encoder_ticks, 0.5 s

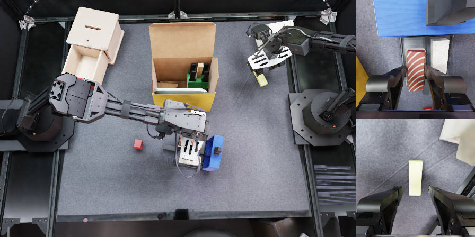R joints -44 -10 47 2 50 22, 171 -296 51, 0 -1 -100, 37 -93 1, 43. L joints -10 39 -25 0 79 -175, -86 -31 56, 1 5 -100, -97 25 1, 33. Camera -285 9 1010, 29 0 -96, -2 -100 -1
1544,1934,2587,2069,2621,2304,43,1935,2487,1766,2052,2950,58,33

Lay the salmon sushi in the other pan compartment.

1544,1934,2587,2069,2621,2304,44,1937,2502,1772,2046,2926,56,0
